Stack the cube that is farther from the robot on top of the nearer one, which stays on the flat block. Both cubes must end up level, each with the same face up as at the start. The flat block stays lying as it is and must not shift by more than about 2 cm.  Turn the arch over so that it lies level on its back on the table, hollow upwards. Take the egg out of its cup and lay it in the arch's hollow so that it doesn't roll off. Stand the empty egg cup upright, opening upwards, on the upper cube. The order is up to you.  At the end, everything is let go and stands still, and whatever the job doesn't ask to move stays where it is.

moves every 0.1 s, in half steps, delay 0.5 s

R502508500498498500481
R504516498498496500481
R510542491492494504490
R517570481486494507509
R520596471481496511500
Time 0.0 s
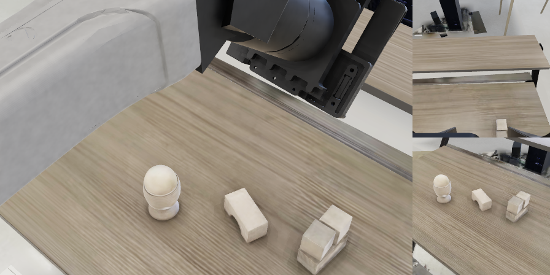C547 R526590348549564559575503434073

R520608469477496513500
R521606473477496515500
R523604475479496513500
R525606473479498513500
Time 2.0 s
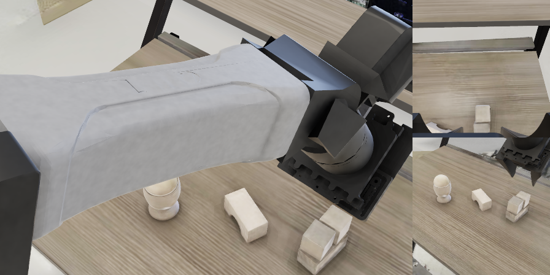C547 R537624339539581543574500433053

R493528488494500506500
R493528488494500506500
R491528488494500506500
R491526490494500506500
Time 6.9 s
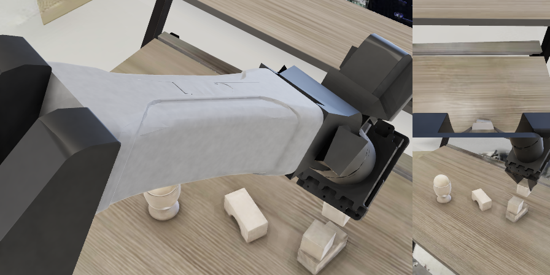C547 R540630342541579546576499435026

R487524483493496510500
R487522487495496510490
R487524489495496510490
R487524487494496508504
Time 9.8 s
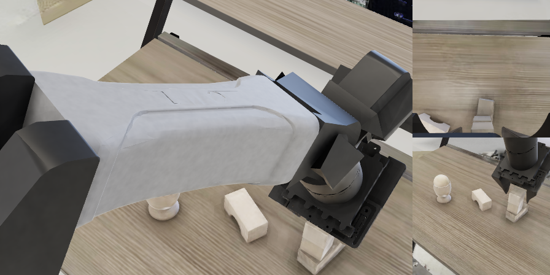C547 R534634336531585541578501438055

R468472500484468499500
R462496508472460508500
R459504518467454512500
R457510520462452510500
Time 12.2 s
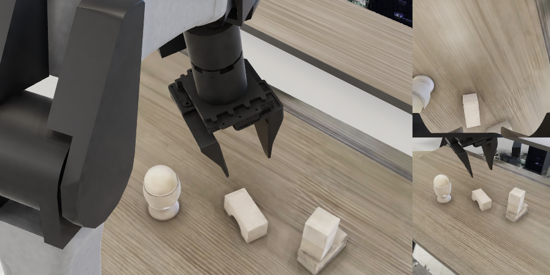C547 R513629355514599508591484539054

R500518502488496501500
R498514502490496499500
R498508502492496498500
R500504504492496498500
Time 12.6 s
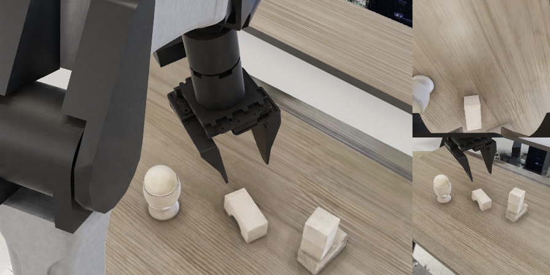C547 R513632355514599503590486541054

R500502502494496498500
R500502502494496498500
R500502502494496498500
R500502502494498498500
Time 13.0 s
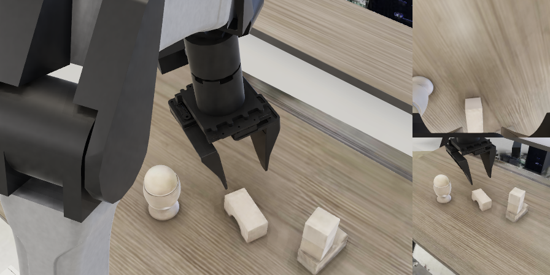C547 R513634355513599500590488542054

hold
hold
hold
hold
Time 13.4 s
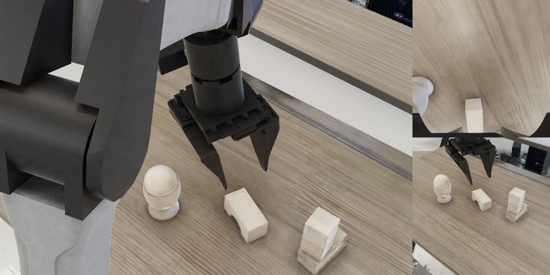C547 R513634355513599499590489543054

hold
hold
R500508500498500500500
R500516498494498502500
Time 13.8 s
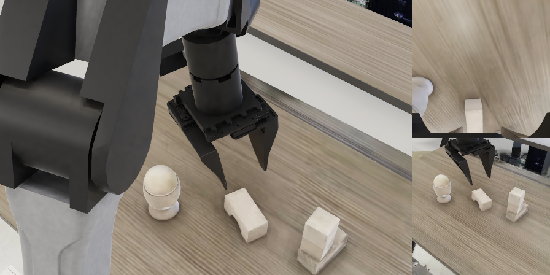C547 R513635355514599497589489544054

R498532494488498505500
R498542492484498505500
R496542492484498505500
R496534492486498505500
R498520496492500502500
R500514498496500502500
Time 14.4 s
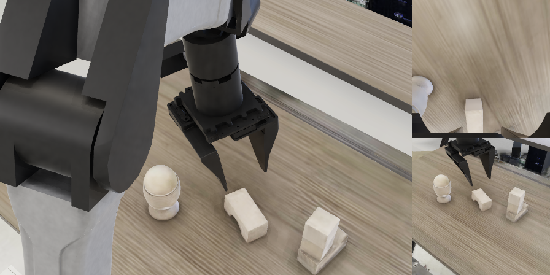C547 R513636355513599495589490544054

R500514498496500502500
R500518498494500502500
R498522496494500502500
R498522496494500502500
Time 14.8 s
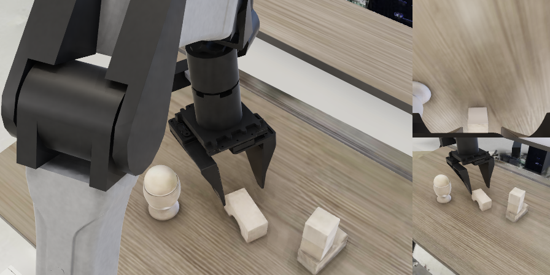C547 R512642354511599487589496545054

R498514496
R500510498
R500506498
R500506498
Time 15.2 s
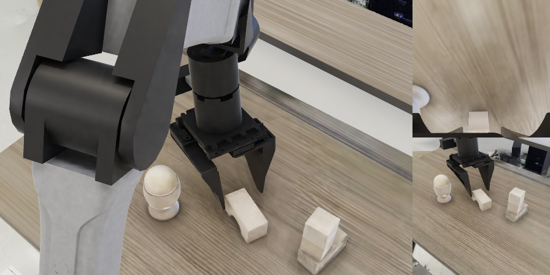C547 R512644354510598485589498545054

R500506498
R500506498
R500506498
R500506498
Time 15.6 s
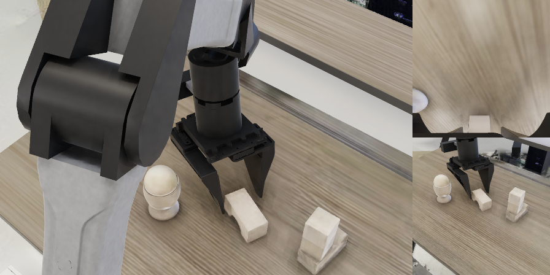C547 R512646353509598483589500545054

R500506498
R498504496
R498504496
R498502496
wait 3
R500500502500500500465
R500500502500500500465
R500500500500500500477
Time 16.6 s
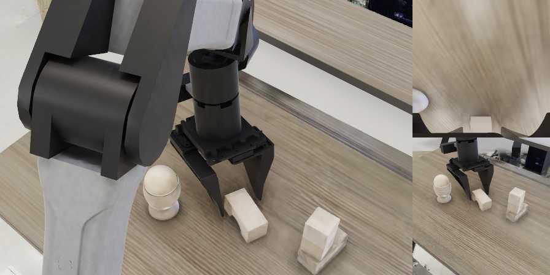C547 R512647353509598482589500545054

R500500500500500500493
R500500502500500500493
R500500500500500500493
R502482504506500498490
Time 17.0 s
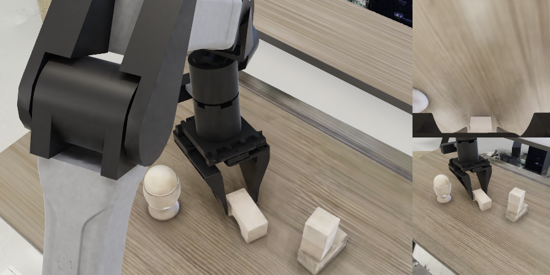C547 R512647353509598482589500545034

R502466508512500495490
R499436510522502495490
R495408514530504496490
R481382519540510502490
R467372518545516510490
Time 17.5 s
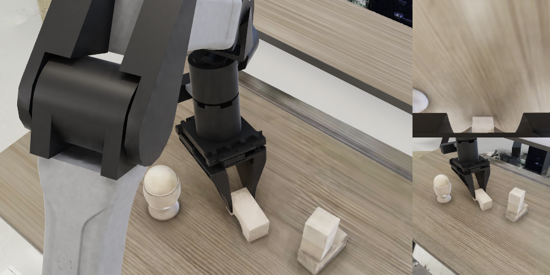C547 R512647353509598482589500545027

R453372521547522517490
R447376521547526523490
R447382525549528523490
R447386527549530523490
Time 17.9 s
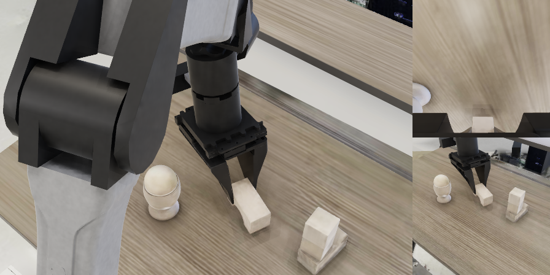C547 R512641354511599490589495545026

R449398529551528523490
R454406533553528521490
R456422534555530521490
R456438538557530519490
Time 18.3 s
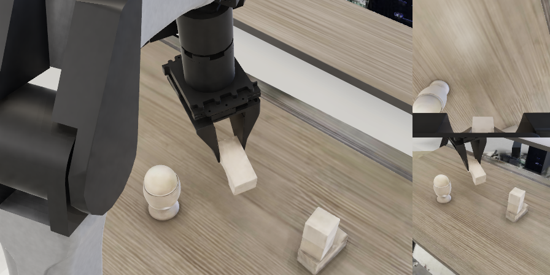C547 R507624358505599511593491537026

R456454534555532519490
R456460534555532519490
R454456539559532517490
R456452540561532515490
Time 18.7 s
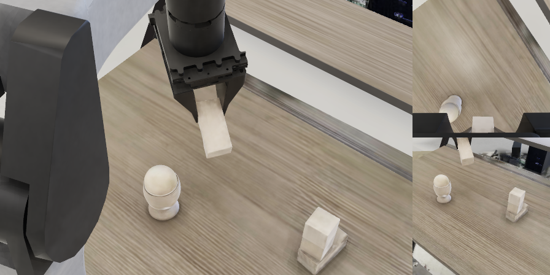C547 R501612361500595532597492523026

R460448538563534513490
R464446538563536511490
R470446536563538509490
R474444535562538507490
